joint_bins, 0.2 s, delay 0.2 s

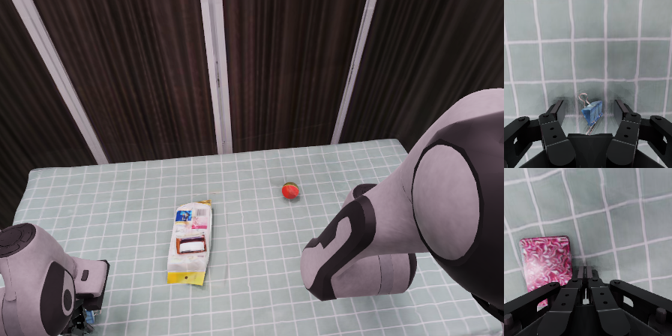R joints -2 7 1 -165 -2 172 52, 340 -253 19, 0 0 -100, -99 11 0, 1. L joints 6 3 8 -173 -4 175 60, 285 323 21, 0 0 -100, -100 -4 0, 58. Camera 9 -36 809, 66 -2 -75, -4 -100 -1

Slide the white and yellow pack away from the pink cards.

128 128 128 128 128 128 128 0 130 95 127 126 145 96 112 174
